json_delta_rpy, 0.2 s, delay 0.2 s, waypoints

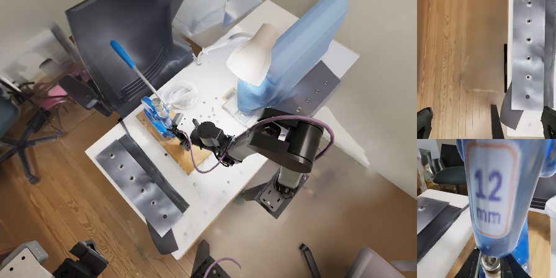R 428 -95 111, 92 30 -24, 31 -95 -1, 15. L 278 277 313, 49 1 -87, 1 -100 -1, 90. Camera 155 1 762, 22 -23 -95, -73 -68 0

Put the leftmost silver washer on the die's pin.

{"right": {"position": {"x": 3.1, "y": -0.7, "z": -3.9}, "rotation": {"roll": -0.1, "pitch": -0.2, "yaw": -0.2}, "grip": 0.14}, "left": {"position": {"x": -0.1, "y": -0.1, "z": -0.1}}}
